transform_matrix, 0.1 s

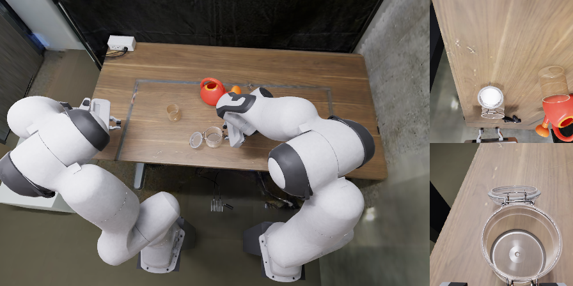R 430 5 115, -15 48 -87, 98 18 -8, 44. L 404 460 187, 14 -86 -50, 99 17 0, 9. Camera -35 25 1100, 38 2 -92, 6 -100 0
right matrix: -0.116 0.981 -0.154 0.430 0.862 0.177 0.476 0.005 0.494 -0.078 -0.866 0.115; gripper: 0.044
left matrix: -0.086 0.986 0.144 0.404 0.490 0.167 -0.855 0.460 -0.867 -0.003 -0.498 0.187; gripper: 0.009

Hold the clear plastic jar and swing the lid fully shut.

right matrix: -0.135 0.978 -0.162 0.407 0.856 0.197 0.477 -0.003 0.498 -0.074 -0.864 0.117
left matrix: -0.088 0.986 0.144 0.404 0.490 0.168 -0.855 0.460 -0.867 -0.005 -0.498 0.187
